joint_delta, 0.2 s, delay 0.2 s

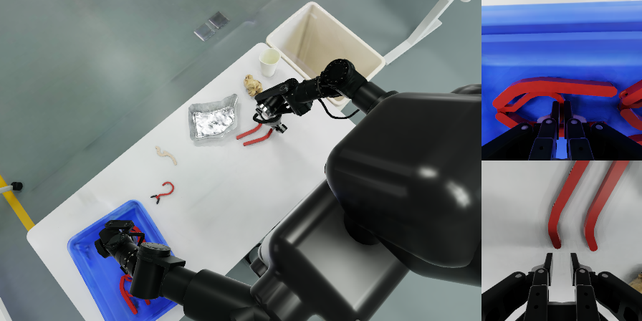R joints 64 -7 -18 50 24 -35 -44, 354 -212 49, 1 -17 -99, 100 6 0, 25. L joints -57 18 50 -20 -49 -18 36, 361 444 29, 5 7 -100, -99 14 -4, 8. Camera 112 169 1121, 19 -18 -96, -67 -74 0

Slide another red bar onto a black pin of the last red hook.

R501502499497502501499500 L500500500496500500499492
